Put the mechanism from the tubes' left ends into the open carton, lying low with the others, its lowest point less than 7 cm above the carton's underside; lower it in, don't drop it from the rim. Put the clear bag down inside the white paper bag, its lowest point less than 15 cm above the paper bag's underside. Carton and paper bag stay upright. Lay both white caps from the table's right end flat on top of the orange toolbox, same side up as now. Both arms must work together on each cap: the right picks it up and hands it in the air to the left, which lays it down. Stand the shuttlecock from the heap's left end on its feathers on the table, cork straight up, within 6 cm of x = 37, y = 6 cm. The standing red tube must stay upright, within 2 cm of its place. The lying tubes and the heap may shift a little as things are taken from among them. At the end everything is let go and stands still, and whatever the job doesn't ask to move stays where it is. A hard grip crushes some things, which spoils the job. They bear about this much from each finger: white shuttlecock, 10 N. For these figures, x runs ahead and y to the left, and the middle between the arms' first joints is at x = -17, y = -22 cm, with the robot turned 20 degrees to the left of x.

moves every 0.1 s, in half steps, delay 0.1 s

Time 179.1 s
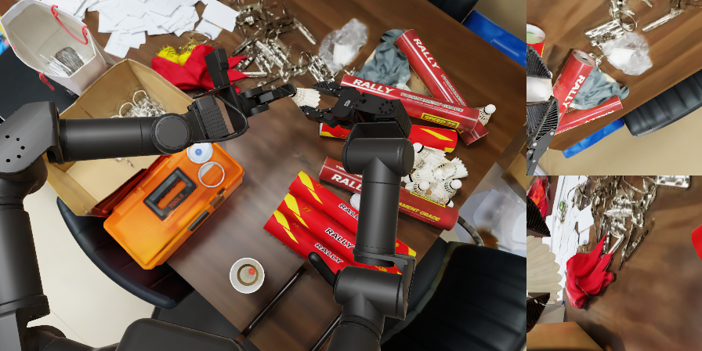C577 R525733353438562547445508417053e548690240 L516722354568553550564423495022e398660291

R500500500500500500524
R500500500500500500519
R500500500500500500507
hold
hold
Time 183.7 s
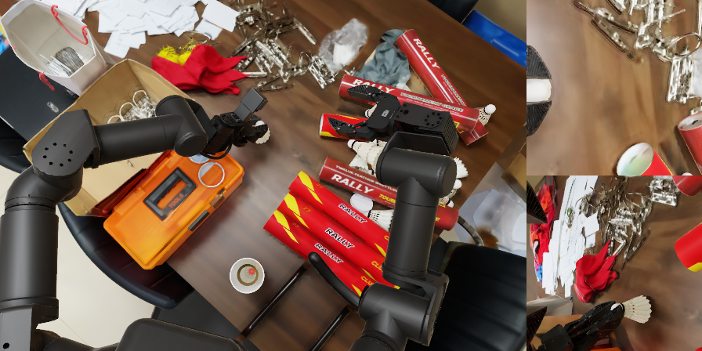C577 R540718341438562547445508417076e560691232 L498770349542582539568500427022e409672290

L500524498
L500524498
L500516498500500500528
L500506500500500500528
L498504498500500500521
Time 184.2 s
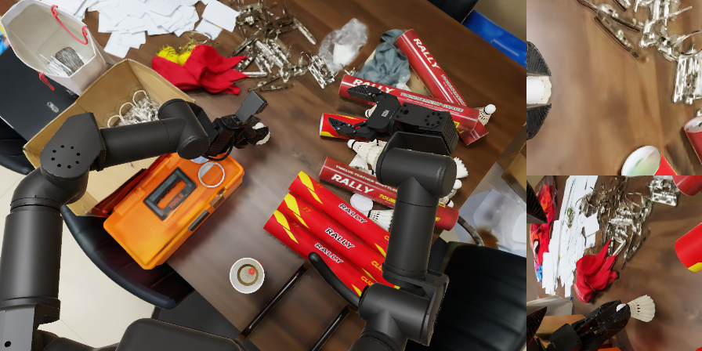C577 R540718341438562547445508417076e560691232 L498774348542582539568500427042e410674289

L500500500500500498508
hold
hold
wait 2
L496452494
L490406488
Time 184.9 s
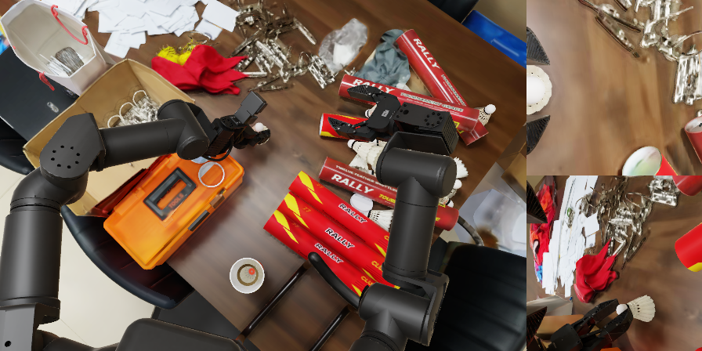C577 R540718341438562547445508417076e560691232 L497773347541582539568500427049e408672290

L494372494
L496370492
L500422496
L502470504
hold
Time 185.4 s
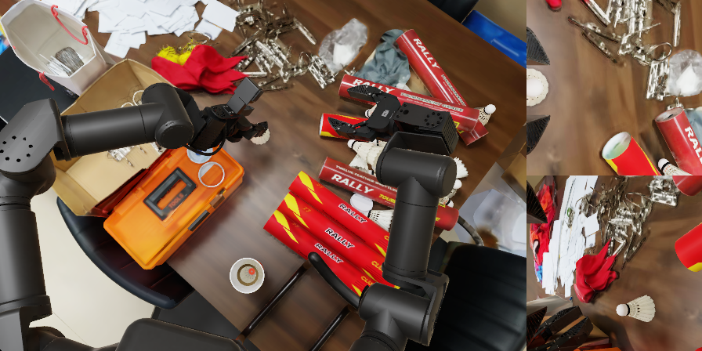C577 R540718341438562547445508417076e560691232 L496751346543581540568500427049e400662291

hold
hold
hold
hold
hold
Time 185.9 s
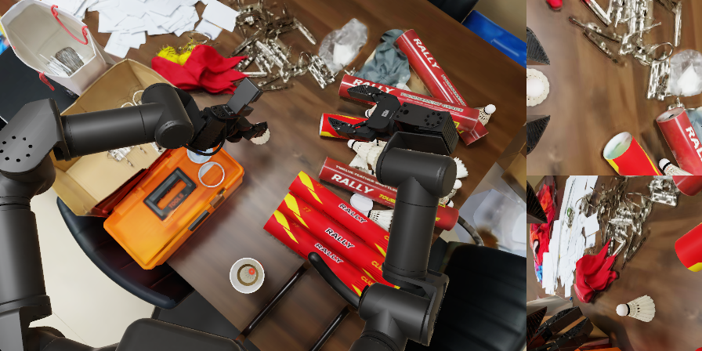C577 R540718341438562547445508417076e560691232 L496751346542582539568500427049e400662291

hold
hold
hold
hold
hold
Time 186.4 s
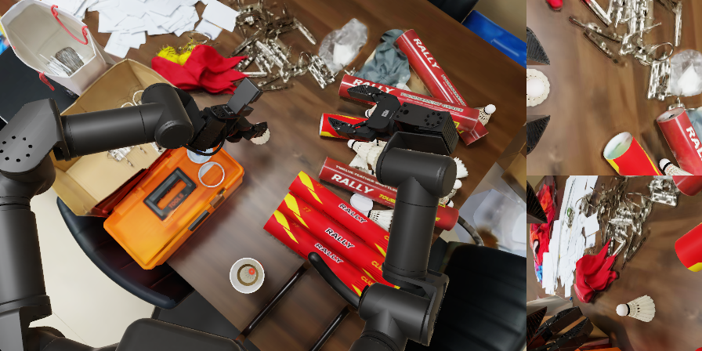C577 R540718341438562547445508417076e560691232 L496751346542582539568500427049e400662291

hold
hold
hold
hold
hold
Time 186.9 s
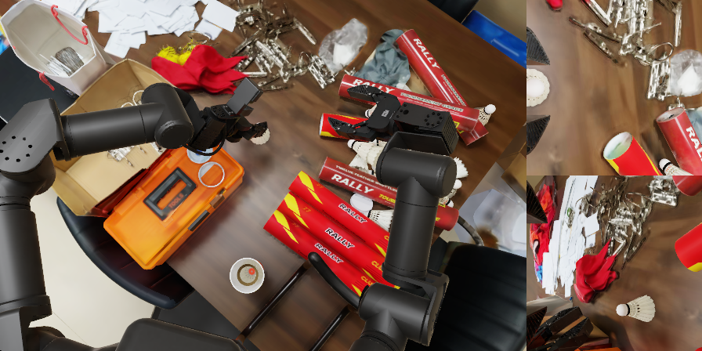C577 R540718341438562547445508417076e560691232 L496751346542582539568500427049e400662291

done
